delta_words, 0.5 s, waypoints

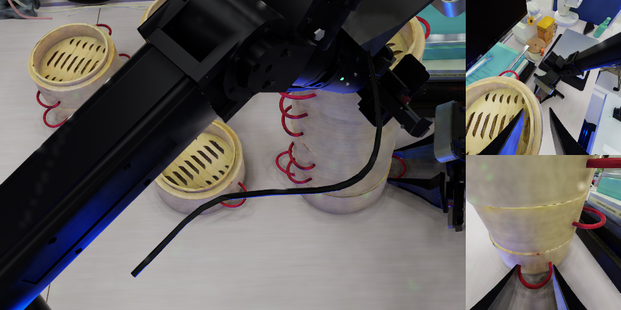R 162 702 380, -94 28 21, 22 2 98, 41. L 115 443 342, 63 69 35, 49 -1 -87, 35. Camera 725, -8 86 51, 100 9 0

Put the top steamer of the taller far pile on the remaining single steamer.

R right 19 up 4 near 5 open 14 L left 23 up 46 near 4 tipaway 1 ccw 1 tipright 1 open 2
